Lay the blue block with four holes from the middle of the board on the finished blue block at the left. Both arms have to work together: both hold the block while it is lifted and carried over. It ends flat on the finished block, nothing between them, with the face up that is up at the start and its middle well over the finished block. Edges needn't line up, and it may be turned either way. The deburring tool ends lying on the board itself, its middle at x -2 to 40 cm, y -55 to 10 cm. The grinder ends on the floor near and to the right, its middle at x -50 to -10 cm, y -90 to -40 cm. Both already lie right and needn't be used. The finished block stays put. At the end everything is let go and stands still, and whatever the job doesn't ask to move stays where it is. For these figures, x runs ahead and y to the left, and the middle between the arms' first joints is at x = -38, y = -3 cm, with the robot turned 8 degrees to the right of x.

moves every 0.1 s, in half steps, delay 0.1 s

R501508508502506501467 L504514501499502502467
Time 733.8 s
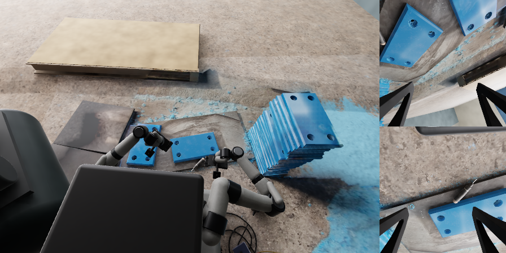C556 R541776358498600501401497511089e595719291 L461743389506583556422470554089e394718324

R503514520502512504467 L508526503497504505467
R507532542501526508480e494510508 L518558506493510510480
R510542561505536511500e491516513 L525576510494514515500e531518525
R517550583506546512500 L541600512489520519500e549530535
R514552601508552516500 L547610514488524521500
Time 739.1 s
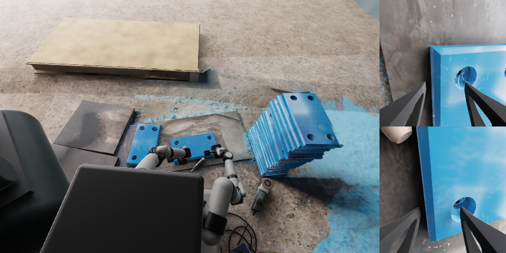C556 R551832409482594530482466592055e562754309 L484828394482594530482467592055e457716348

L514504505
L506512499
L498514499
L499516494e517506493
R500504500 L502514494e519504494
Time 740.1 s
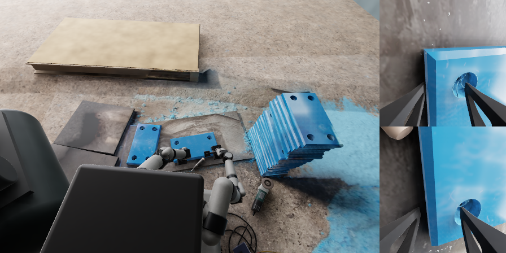C556 R552834409482594530481466592055e562754310 L483833397481593532481464591055e463718346

L502502497
hold
hold
L501504496
hold
hold
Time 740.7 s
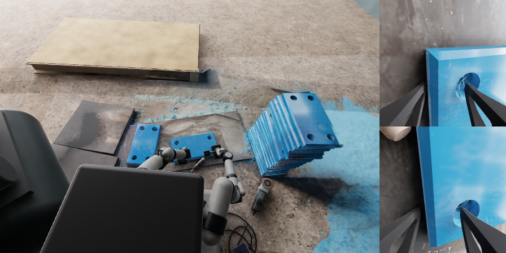C556 R551834409482593531481466592055e561754310 L484833396481593532481465592055e463719346

hold
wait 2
L500502500
L499506502
L500504500
hold
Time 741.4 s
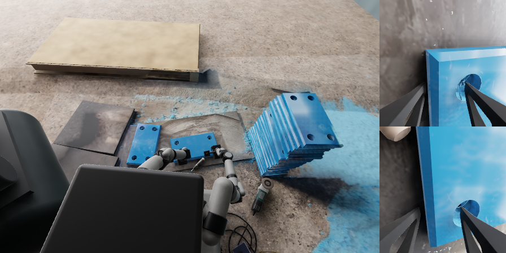C556 R551834409482593531481466592055e561754310 L484834397481593532482465592055e463720345

hold
hold
R500500500500500500460 L500500500500500500460
R500500500500500500460 L499500502500500500460
R500500503500500500460 L499500504500500500460
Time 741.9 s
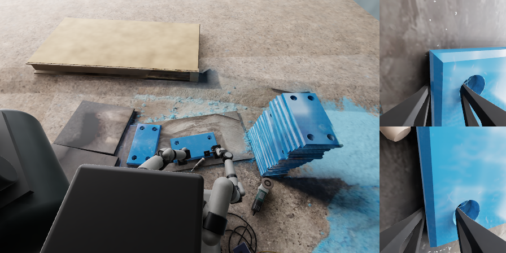C556 R551834409482593530481466592041e561754310 L484834396481593530481466592041e463720345

R499500504500500500462 L498498506500500500461
R499500504500502500462 L499498509503500500461
R499500504500502500462 L498498506502500501461
R497494505 L497494508
R495490507 L497488510
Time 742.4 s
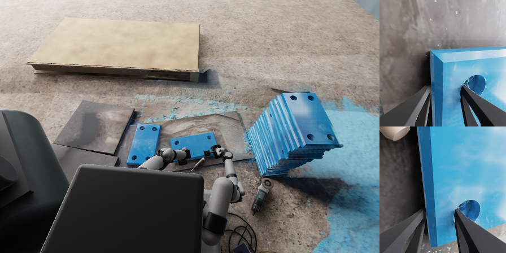C556 R551834409482594530481467592039e561754311 L484834396481594530481467592040e463720345

R495472514 L495472514
R493456520 L491454526
R488440523 L487438532
R486428527506500502490 L486430534507502500490
R481428526509498501490 L482432539509500501490
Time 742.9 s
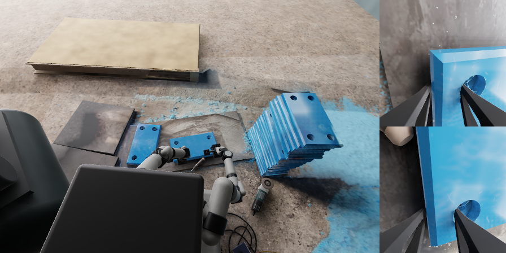C556 R551832409483595526481471594039e562754310 L484831394482595526481470594039e461716347

R483434524510500503490 L483440537510500503490
R485450521509500501490 L489456529509500501490
R487460518506500502490 L487464528508500503490
R492466519506498502490 L493472527509500501490
R493468520509498501490 L496474529509500501490
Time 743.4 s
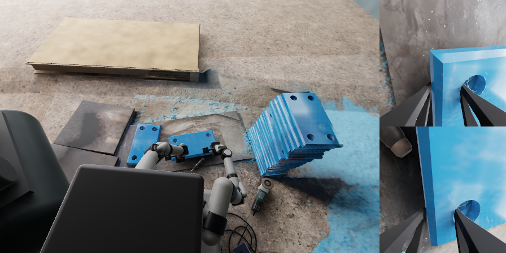C556 R548824409482595526481471594039e564754308 L481823395483595527481470594039e457708349

R495468521509500501490 L498478530509500501490
R496468522509500501490 L498478530509500501490
R496468522509500501490 L498478530509500501490
R495468524509500501490 L498478530509500501490
R495472521507498500490 L499480526506500502490
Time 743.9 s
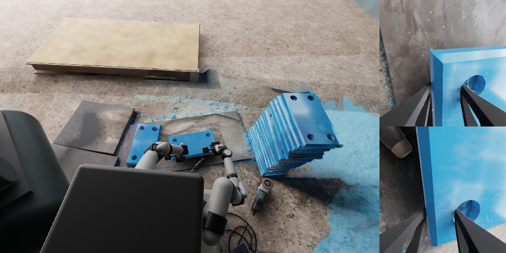C556 R548823410482595527482470594039e564754308 L481822396483595528482469593039e457708349

R494480515 L498486520
R494488508 L498492513
R495494504 L498496506
R496498502
R496498502
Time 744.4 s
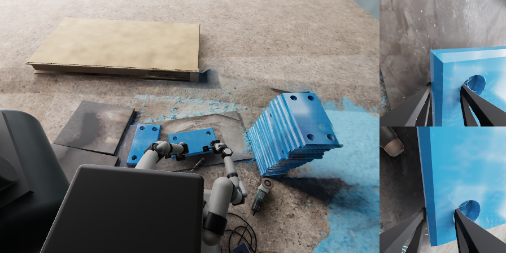C556 R548820412482594529482467593039e564753308 L481820398482594530482467593039e457707349

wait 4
R488500499 L490498500
R480500498 L481498499
R460496498 L461494499
R442496498 L439496496
R417496495 L415498495
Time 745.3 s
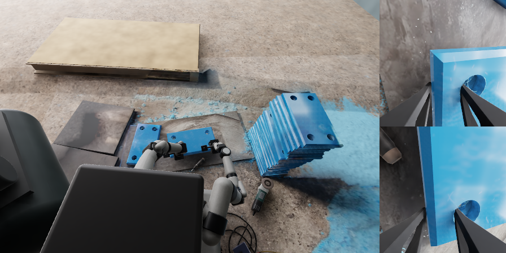C556 R543819413482594530481466592039e563754308 L476819399482594530482467593039e454705349

R403496495 L400498495
R389494494 L386496495
R379492494 L377494496e421478490
R376492495499502502490 L373494495e422482486
R376492495 L373496495
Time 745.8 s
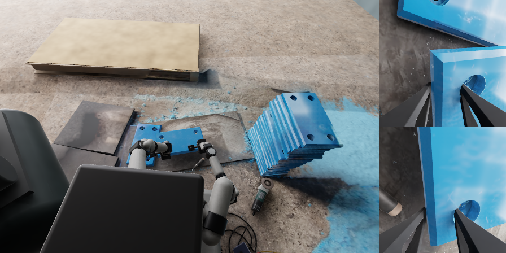C556 R519818412482594530482467592039e553758310 L451817399481594530483467593039e440699348

R377496493 L377498493
R376498495 L375498492
R374498494 L374500494
R375498496 L376500495501498498490
R379498497 L377502496
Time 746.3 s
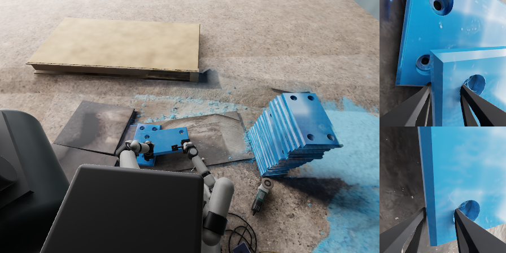C556 R489817412482594530482467593039e538760315 L422816399481594530484467593039e426697344

R376502495 L376504495
R386506495 L386508495
R391506494 L393510492
R407510492 L409516494
R416514494 L416518494
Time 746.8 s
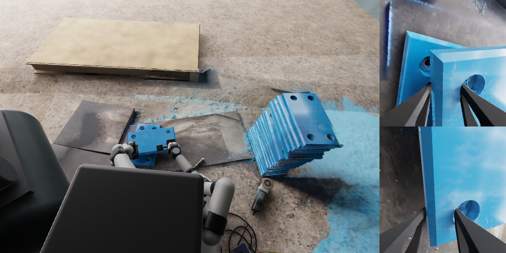C556 R463818411481594530483467593039e520756321 L395818399482593531485466593039e419702341

R437522495 L437526495
R450526494501502498490 L452530495
R472526497 L473530496
R485526497 L483530496
R492518497 L495522497e516530499
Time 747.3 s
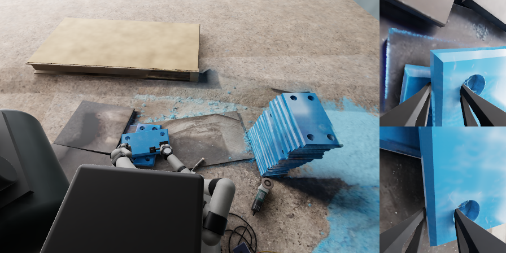C556 R452825411482594530483467593039e509750325 L384824399481593530484467593039e419712339

R494510498 L494514498
R494506498 L497506500
R495506497 L496508495
R496506495 L496508492
R497504493 L496508492
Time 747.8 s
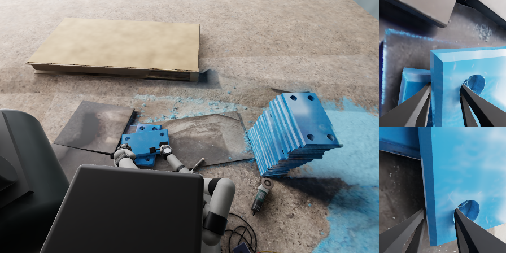C556 R451827411481593530484466593039e507748327 L384826399481593531485466593039e421715340

R497504493 L496506492
R497504493 L496506492
R497504493 L496506492
R497504493 L496506492
R497506493 L497506493
R499506494 L499504494
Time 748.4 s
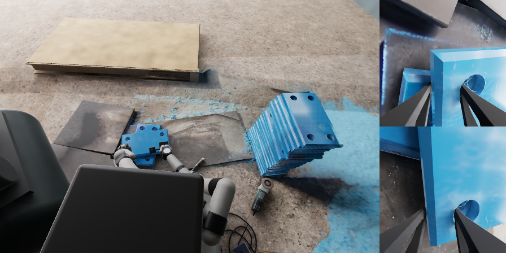C556 R451826411482593531483466593039e507748327 L383826399481593531484466593039e421716339

R499506494 L498504496
R499506494 L498504496
R500506493 L500504497
R501504496 L501504496
R501504498 L501504496
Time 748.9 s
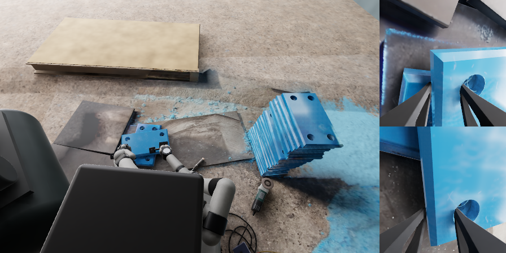C556 R451826412483593531483466592039e507748327 L383827399482593531483466593039e421716339

L501504496
L501504496
L501504496
L501504496
L501504496
R501502498497500500518 L501504496498502499518
R500502497499500502518 L502504497498502499518
R500502497500500500517 L501504496500502500516
R514510498498502496505 L506512485494502501500
R514510498 L502510487494502501500
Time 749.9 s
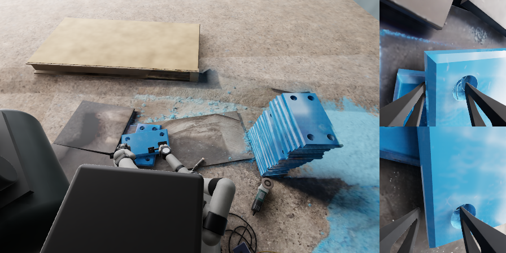C556 R449825411481593531482465592055e506747327 L382825401481592533482464591055e421716339

R510510497 L505510489496502499500
R510496497 L503496490
R508482499 L502480494
R504454501 L500456497
R501438498 L488430503
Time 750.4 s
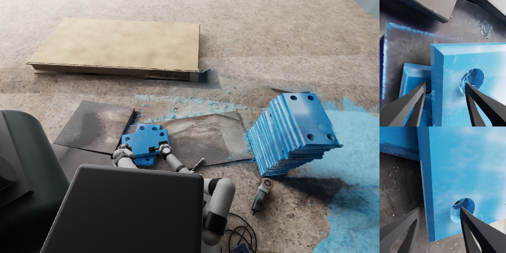C556 R451824412482593531482466592055e507748326 L385825399484594531483466592055e420714339

R501440498 L487428505
R506454499 L488438506
R507472497 L493462503
R504480501 L494476498
R503488500e511496505 L496490495
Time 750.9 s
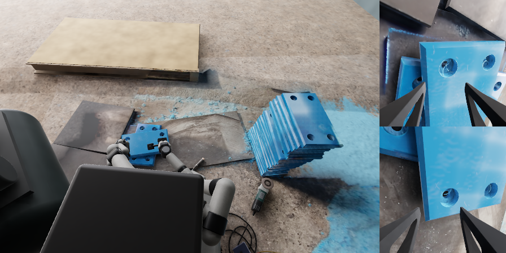C556 R450811411482593531483466592055e512751324 L384810401483593533484464592055e417699339

R501494498 L496500492
L496504492
L496504492
L495502494
L495502494
L496502495
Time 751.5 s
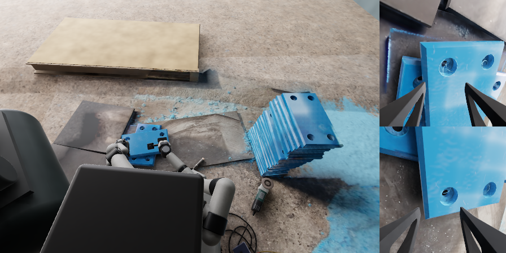C556 R450810411482593531483466593055e512751325 L384809401483593533483464592055e416698339

L498502496
hold
hold
hold
hold
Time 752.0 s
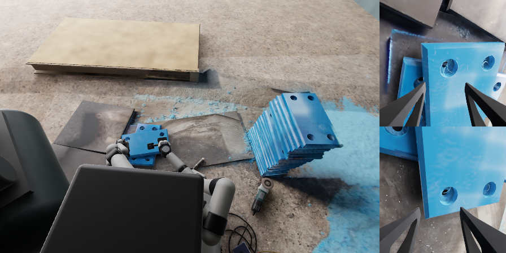C556 R450810411482594531483466593055e513751325 L383810400482593532483465592055e416698339

hold
hold
hold
hold
hold
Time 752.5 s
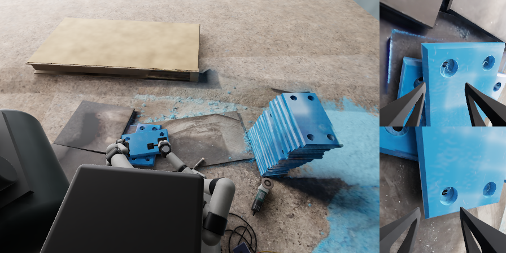C556 R450810411482594531483466593055e513751325 L383810400482593532483465592055e416698339

hold
hold
hold
hold
hold
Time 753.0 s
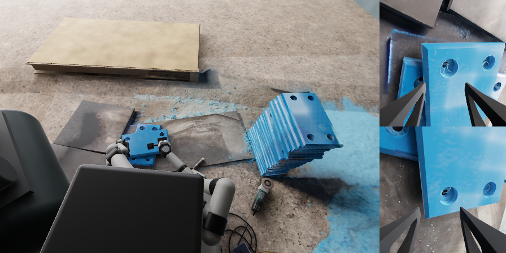C556 R450810411482594531483466593055e513751325 L383810400482593532483465592056e416698339

done
